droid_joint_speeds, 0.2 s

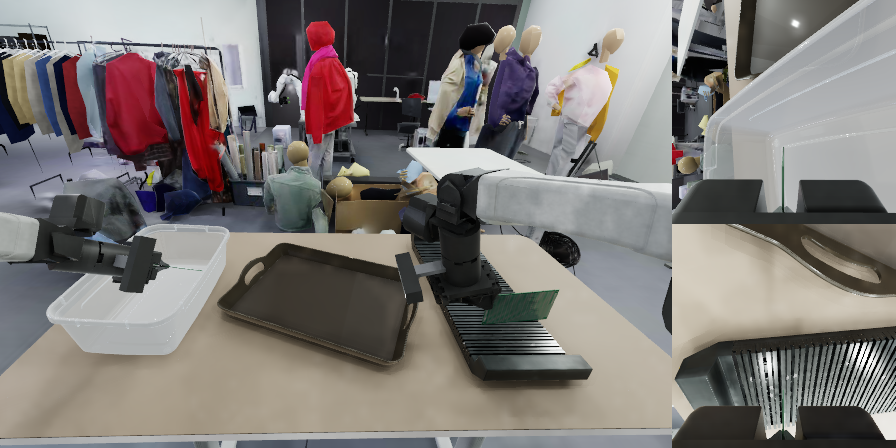R joints 30 129 118 -81 18 -58, 395 -276 106, 13 -29 -95, 99 0 13, 1. L joints 3 115 77 -7 36 102, 537 367 83, 60 -56 -57, -62 14 -78, 1. Camera -16 17 477, 89 -4 -46, -3 -100 3

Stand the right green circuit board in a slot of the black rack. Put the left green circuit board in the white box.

[-0.02, 0.00, -0.08, 0.07, -0.03, -0.05, 1.00, 0.00, 0.00, 0.00, 0.01, 0.00, 0.00, 0.45]
